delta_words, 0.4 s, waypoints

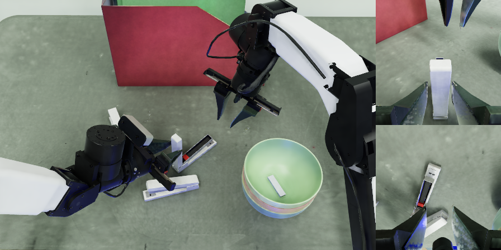R 80 588 479, -33 93 -17, 84 20 -50, 26. L -34 605 414, 68 42 60, 66 0 -75, 27. Camera 691, 0 78 62, 100 0 0

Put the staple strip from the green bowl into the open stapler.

R right 32 up 36 near 42 tipaway 15 ccw 17 tipright 2 close 1 L right 0 close 1
